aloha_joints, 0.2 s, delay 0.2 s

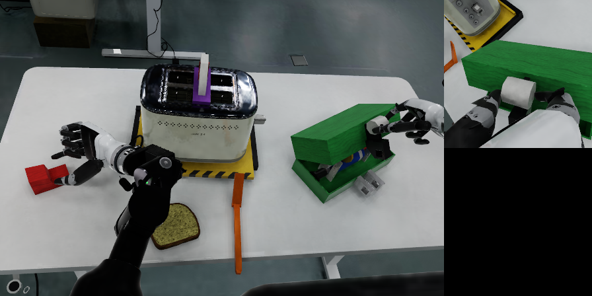R joints 126 -36 -63 106 7 -31 -14, 465 -249 165, 30 58 -76, 68 -68 -25, 37, tips 24 126 186, 26 181 204, 3 129 154, -17 138 147, -37 148 142. L joints -34 -4 -73 -61 -91 -55 -37, 460 410 53, -20 89 -40, 98 21 0, 52, tips -29 95 198, -32 179 206, -4 124 152, 14 136 145, 32 148 139. Camera -3 196 690, 62 -16 -77, -11 -99 12
[-0.585, -0.072, -1.280, -1.071, -1.584, -0.963, -0.648, 0.54, -0.029, 0.095, 0.198, -0.032, 0.179, 0.206, -0.004, 0.124, 0.152, 0.014, 0.136, 0.145, 0.032, 0.148, 0.139, 2.195, -0.635, -1.092, 1.851, 0.122, -0.533, -0.238, 0.40, 0.024, 0.126, 0.186, 0.026, 0.181, 0.204, 0.003, 0.129, 0.154, -0.017, 0.138, 0.147, -0.037, 0.148, 0.142]

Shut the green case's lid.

[-0.583, -0.078, -1.279, -1.074, -1.582, -0.962, -0.651, 0.60, -0.029, 0.095, 0.198, -0.032, 0.179, 0.206, -0.004, 0.124, 0.152, 0.014, 0.136, 0.145, 0.032, 0.148, 0.139, 2.193, -0.677, -1.162, 1.960, 0.075, -0.587, -0.215, 0.25, 0.024, 0.126, 0.186, 0.027, 0.181, 0.204, 0.003, 0.129, 0.154, -0.017, 0.138, 0.147, -0.037, 0.148, 0.142]
